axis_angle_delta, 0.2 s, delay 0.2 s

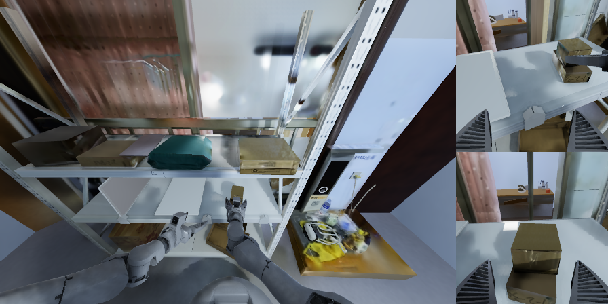R 597 -31 110, 89 -8 -45, -9 -100 -1, 119. L 459 201 134, 76 -30 -58, -37 -93 0, 117. Base. Camera 55 26 838, 84 0 -54, 0 -100 1

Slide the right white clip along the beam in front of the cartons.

right position: -1.5 0.1 0.5; rotation: 1.00 -0.06 -0.04 0.6; gripper: 11.4
left position: 0.0 0.0 0.0; rotation: 0.78 -0.41 -0.47 0.1; gripper: 12.0
base: 0.0 0.0 0.0
